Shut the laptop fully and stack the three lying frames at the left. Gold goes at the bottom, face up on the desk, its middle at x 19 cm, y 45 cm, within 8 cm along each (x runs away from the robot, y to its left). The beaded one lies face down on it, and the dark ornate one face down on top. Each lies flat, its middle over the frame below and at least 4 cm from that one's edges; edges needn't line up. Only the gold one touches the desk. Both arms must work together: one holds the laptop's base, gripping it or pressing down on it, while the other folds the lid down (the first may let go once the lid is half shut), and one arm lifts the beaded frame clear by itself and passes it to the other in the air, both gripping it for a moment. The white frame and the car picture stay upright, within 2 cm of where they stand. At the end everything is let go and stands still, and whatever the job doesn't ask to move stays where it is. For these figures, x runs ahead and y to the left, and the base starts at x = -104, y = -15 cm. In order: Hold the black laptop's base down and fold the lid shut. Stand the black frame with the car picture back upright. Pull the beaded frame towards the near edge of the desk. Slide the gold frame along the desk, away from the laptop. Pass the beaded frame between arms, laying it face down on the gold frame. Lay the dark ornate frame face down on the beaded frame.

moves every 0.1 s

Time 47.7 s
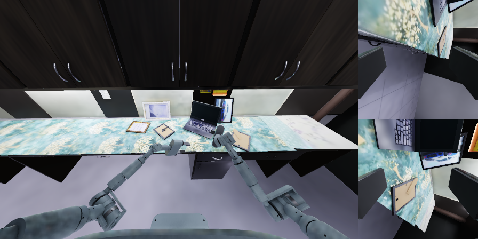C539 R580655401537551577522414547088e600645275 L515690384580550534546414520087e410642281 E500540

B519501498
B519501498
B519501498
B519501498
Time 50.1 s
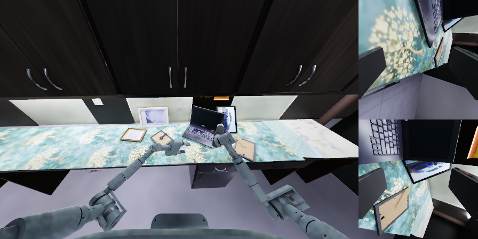C539 R583653400537551577522414547088e603643273 L518688382579550534546414520087e413640279 E500540

B519501498
B519501498
B519501499
B519501499
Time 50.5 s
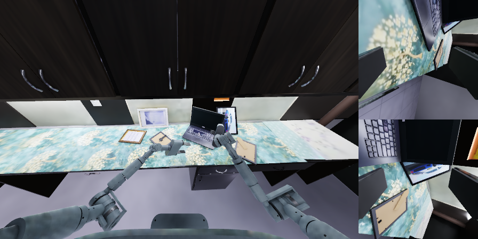C539 R583656400536551578521414547088e604645273 L518690382579550535546414520087e414642278 E500540

B519500499
B519500498
B519500498
B519500498
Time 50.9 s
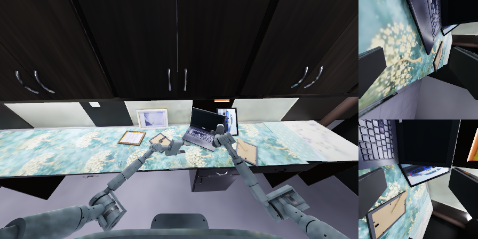C540 R586654398537551577522414546088e606644271 L521689381580550534546414520087e416640277 E500540

B519500498
B519500498
B519500498
B519500498
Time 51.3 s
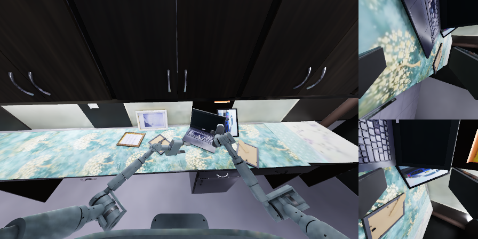C540 R581655397537551577522414546088e601645271 L516690380580550534546414520087e411642276 E500540

B519500499
B519500499
B519500498
B519500498
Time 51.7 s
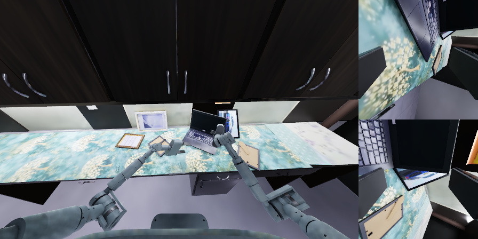C540 R582656398537551577522414547088e602646271 L517691380579550534546414520087e413642277 E500540

B519500498
B519500498
B519500499
B519500499
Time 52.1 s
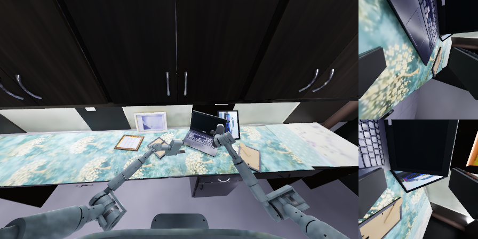C539 R581655398538551577522414546088e600644272 L516689381580550534546414520087e411641278 E500540

B519500498
B519500498
B519500498
B519499498
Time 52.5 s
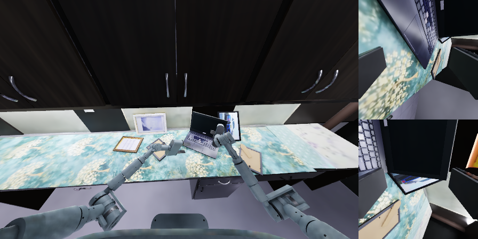C540 R581654398538551577522414546088e600643271 L516689381580550534546414520087e410640278 E500540

B519499498
B519499498
B519500499
B519500499
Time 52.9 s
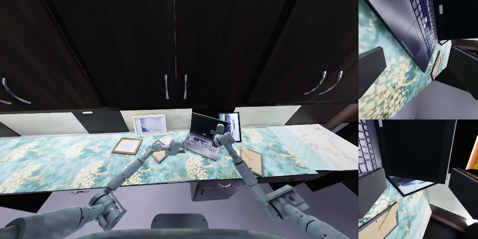C540 R583654398538551577523414546088e602643271 L518688382580550533546414519087e412640280 E500540

B519500498
B519500498
B519500498
B519500498
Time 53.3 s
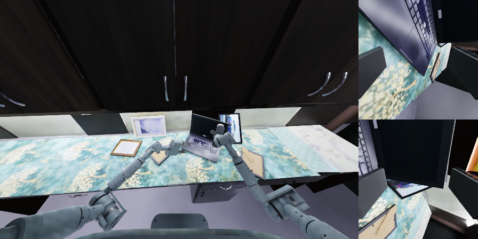C540 R583659397537551577522414546088e602649270 L518694380580550534546414520087e413645277 E500540

B519500499
B519500499
B519500498
B519500498
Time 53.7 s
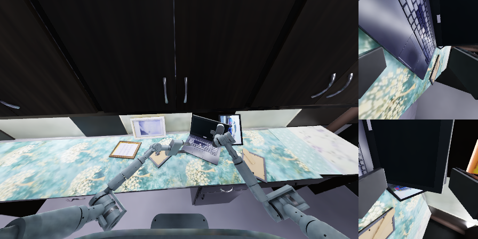C539 R581656399537551577522414546088e600646272 L516691382580550534546414520087e410642279 E500540

B519500498
B519500498
B519500498
B519500499
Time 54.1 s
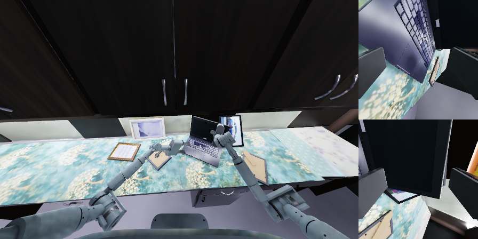C540 R583655400537551577522414547088e604645274 L518690382579550534546414520087e414641279 E500540

B519500499
B519500498
B519500498
B514499499
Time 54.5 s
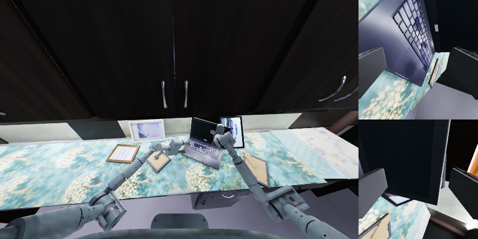C539 R582654399537551577522414547088e602644272 L517689381579550534546414520087e412640278 E500540

B509499499
hold
hold
hold
hold
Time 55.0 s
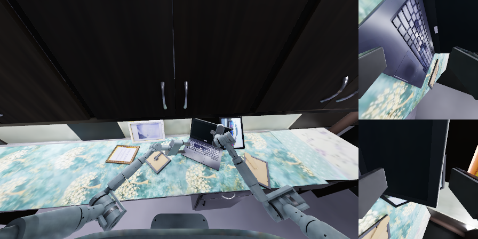C539 R582654398537551577522414547088e601643272 L517689381579550534546414520087e412640277 E500540

R500499505497501501500 L499506501500500500484
R499497511495501503500 L498511501501500500484
R498495514495500503500 L498512501501501500495
R499496508497500501500 L499507500e492496508
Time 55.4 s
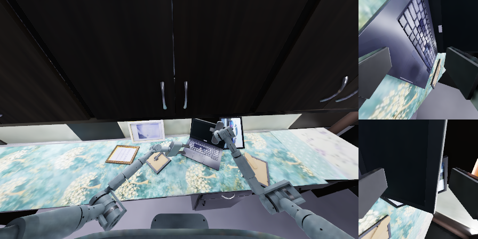C539 R581653403536557574524418551088e599640278 L516693380580550534546413519073e412640278 E500540

R500498507497501501500 L498508501500501500483e491495509
R500501510496501502500 L497511501500501501483
R500500511496500502500 L498510502500500501494
R501500508497500502500 L499508501
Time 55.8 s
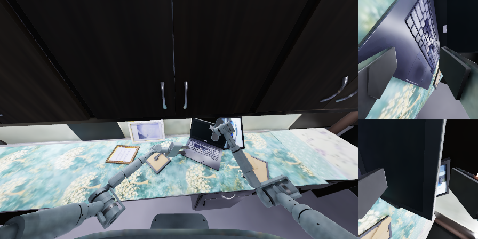C540 R580654403535562570527422556088e596638279 L515698378580551533547414519057e409639277 E500540

R502501506e492498502 L499503500
R502504505498500501500e491500500 Le493496506
R501506504 Le493496508
R502505504
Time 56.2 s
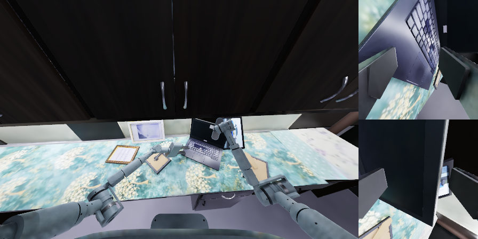C540 R581656405534564569528423558088e594637280 L515698378580550533547414518056e408638279 E500540

R502504504499500501500
R502503504
R501502503499500500500
R501502503e491499500 L500500500500501500531
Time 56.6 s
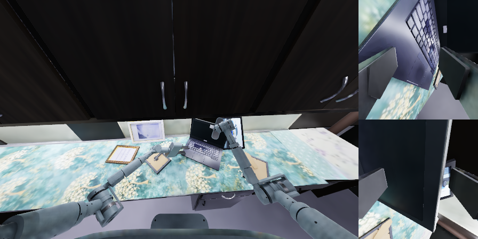C540 R582657407533565568528424559088e594637281 L515698378580550533547414518064e408638279 E500540

R502502503499500500500e491500500 L500500500500501500531e495496506
R500503502 L500500501500500500515e495497505
R501502502499500501500
R501502502
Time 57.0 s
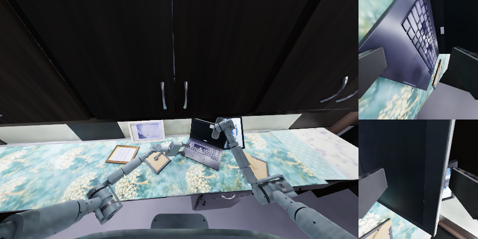C540 R582658408533567567529426560088e592636281 L515696379580550533546413518087e407637280 E500540

R501502502
R501502502
R501502502499500500500e492500500
R501502502e491499500
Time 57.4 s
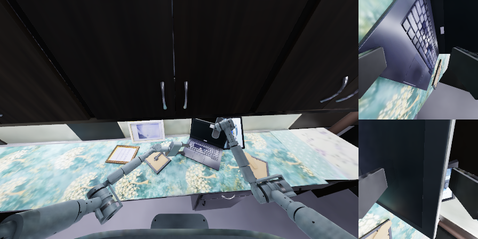C540 R583658409533567566529426561088e591636282 L515696379580549533546413518087e406637281 E500540

R500502502 Le495497504
R501502502499500501500 Le494497505
R501502502
R501502502
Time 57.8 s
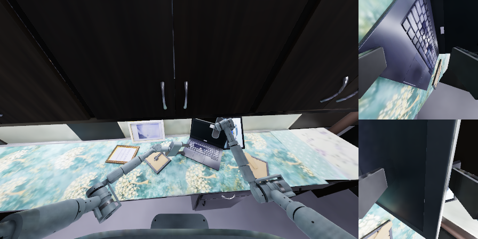C540 R583660409532568566530427561088e590636282 L515696379580550533546413518087e405636282 E500540

R501502501
Re493500499
Re493500499
hold
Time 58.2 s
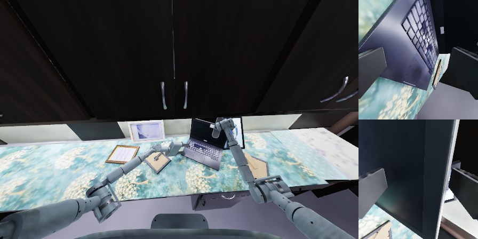C540 R583660410532568566530427561088e588636282 L515696379580549533546413518087e405636282 E500540

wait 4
R500501499
R499503497
R499504497
R499504497
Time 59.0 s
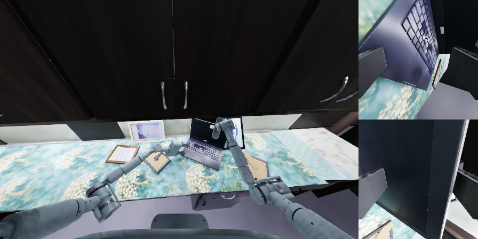C540 R583661409532568565530427562088e588637281 L515696379580549533546413518087e405636282 E500540

R497501493
R495498490
R494498489499500501500e491503494
R494498488e490503493
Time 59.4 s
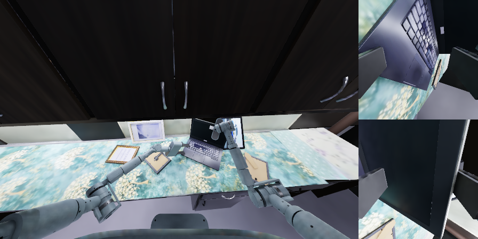C540 R581660405532569565530427562088e587638278 L515696379580549533546413518087e405636282 E500540

R493498487498500501500
R496500492
R496500493 Le496497504
R494500489 Le495497504
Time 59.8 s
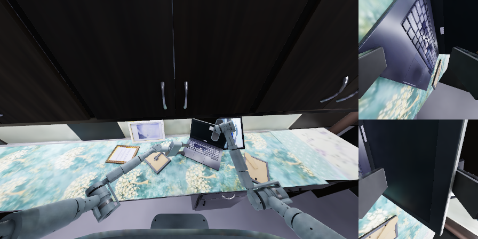C540 R579659401532569565530428563088e585639276 L515696379580549533546413518087e404636283 E500540

R493500487499500501500
R495500489
R495501490499500500500
R494502488498500500500
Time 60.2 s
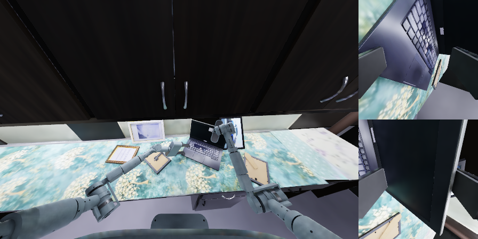C539 R578658400532570564531429563088e584640277 L516695382580550533546413518087e405635286 E500540

R494502487
R495502489499500501500
R494503489
R494503488498500501500
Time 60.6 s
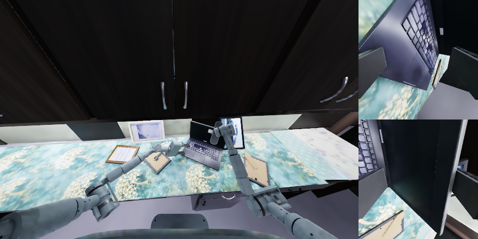C539 R575658395531571563531430564088e583641275 L516696382580550533546413518087e405635286 E500540

R494504486
R495503489
R495504489499500501500
R494505488
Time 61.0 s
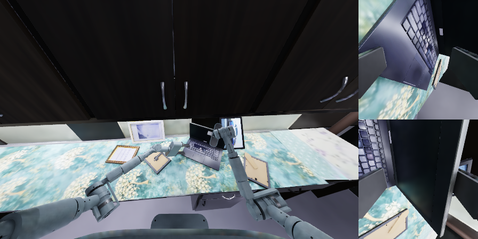C539 R573659390530573562532431566088e582643272 L516696382580550533546413518087e405635286 E500540

R494505487498501500500
R495504489
R495504489499500501500
R494505487 Le496498504
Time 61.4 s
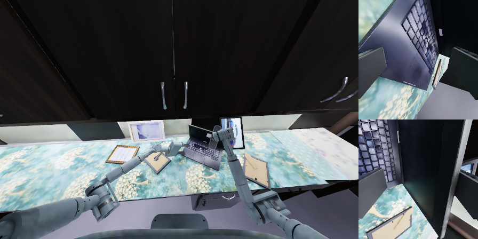C539 R571660385530574560532433567088e581644269 L516696382580550533546413518087e404635286 E500540

R494506487498500501500 Le496497504
R495505490
R495505490
R495506488499500501500
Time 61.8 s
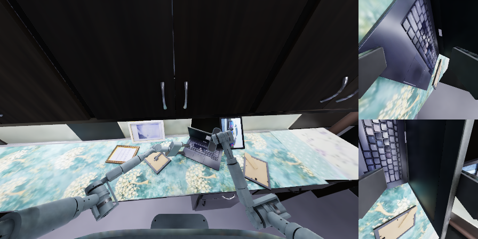C539 R568662380529576559533435568088e580645266 L516696382580550533546413518087e404634287 E500540

R494506487
R495505490
R496506490498500500500
R495507489
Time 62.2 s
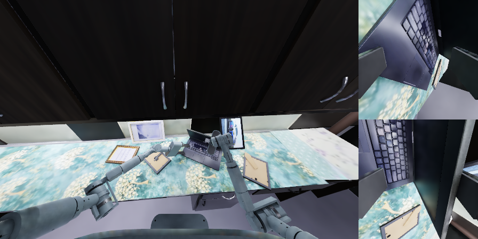C539 R566665376529577557533436569088e579646263 L516696382580550533546413518087e403634287 E500540

R494507488499500501500
R495506489
R496506490499500501500e504502496
R495508490e504502496
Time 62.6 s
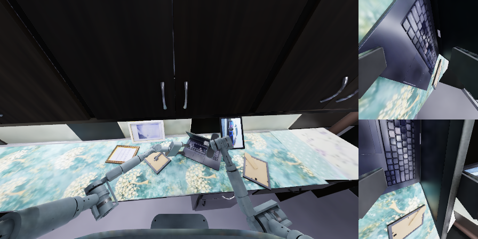C539 R563667371527578556535438570088e579648260 L516696382580550533546413518087e403634287 E500540

R496508490498500500500
R496507490
R496507490499500501500
R495508489498500501500
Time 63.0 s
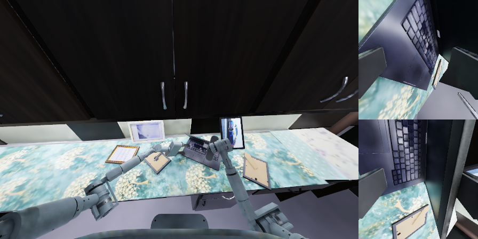C539 R562670367527580554535439572088e579649258 L516696382580550533546413518087e403634287 E500540

R495509489497500501500
R497506493
R497506493498500501500
R495508490497500502500
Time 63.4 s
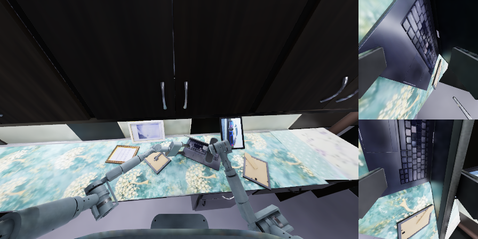C539 R560673363526582551536442574088e579649256 L516696382580550533546413518087e403634287 E500540

R495509489496500502500e502501500
R497505494e504500502
R498506495498500501500 L500498500500500500468
R496509491496500502500 L501495500500500500468
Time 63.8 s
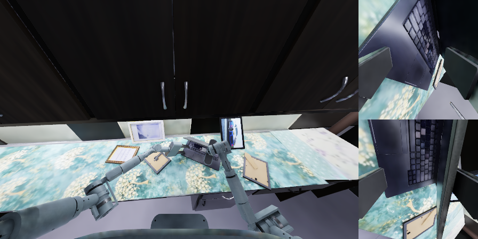C539 R558676360523585548537447576088e579649255 L516696382580550533547413518065e403634287 E500540

R497506494 L500497499499500500485
R499504496 L496497496
R498505495498500501500 L491496493
R498506495 L490497492
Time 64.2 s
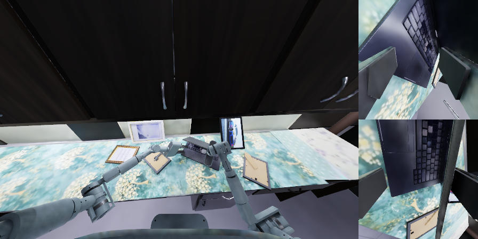C539 R558678358522586545538450578088e579649255 L513694380580550533547413518057e399635286 E500540

R498505496498500501500 L490498492
R498506495e504500502 L490497492
R498506495498500501500e505500502 L490497492
R499506495497500501500 L490497491
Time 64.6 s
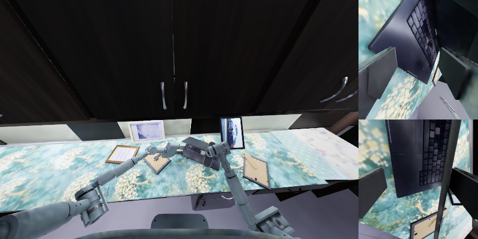C539 R556681355520588542538453580088e579649254 L509692377580550533547413518057e394637283 E500540

R498505496 L490497492
R498506496498500501500 L490497492
R498507495497500501500 L490497492
R498507495498500501500 L490497492
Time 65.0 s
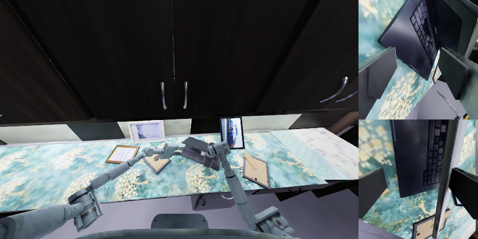C539 R556683354520590539539456581088e579649254 L505690374580550533547414518057e388638279 E500540

R498507495498500501500 L490497492
R498508495497500501500 L490497492
R498508495497500501500 L490497492
R498508495497501501500 L490497492
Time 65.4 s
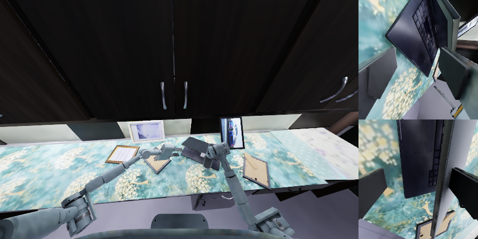C539 R555686352518592536540460582088e579650254 L501689370580550533547414518057e383639276 E500540

R498508495497501501500e504500502 L490497492
R498508496498500502500e506501502 L490497492
R499509496498499502500 L490497492
R499510495497500501500 L489497492
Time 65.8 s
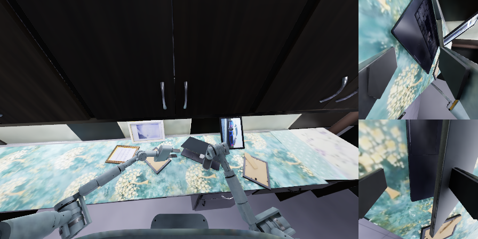C539 R553689350515593532541464584088e579650254 L496687367580550533547414518057e379640273 E500540

R498509496497500501500 L490497492
R497510496496500502500 L495500495500500500531
R498513495496500502500 L499502499500500500531
R498512495496500501500 L500502500500500499515
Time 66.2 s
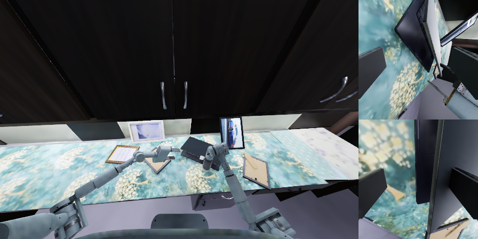C539 R553694348514595527542470586088e579650254 L495687365580550532547413518088e376640272 E500540

R499512495496500501500
R499513496496500502500 L500502500
R498512497496500502500
R499513497496500502500 L500502500
